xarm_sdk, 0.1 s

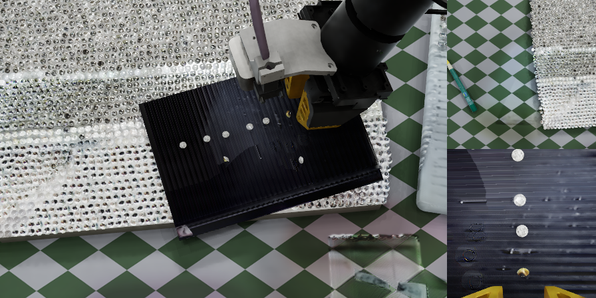R 327 -60 52, -15 38 -91, 95 30 -3, 20. L 267 279 318, 46 2 -89, 2 -100 -1, 94. Camera 8 5 718, 38 1 -93, 0 -100 -1
right.set_servo_cartesian([327.0, -59.8, 52.2, -178.0, -23.9, 106.5])
right.set_gripper_position(182)
left.set_servo_cartesian([266.6, 278.5, 318.0, -179.5, -27.2, 1.1])
left.set_gripper_position(850)

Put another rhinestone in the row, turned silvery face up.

right.set_servo_cartesian([325.8, -55.2, 55.8, -178.5, -25.5, 106.7])
right.set_gripper_position(178)
left.set_servo_cartesian([266.6, 278.5, 318.1, -179.5, -27.3, 1.1])
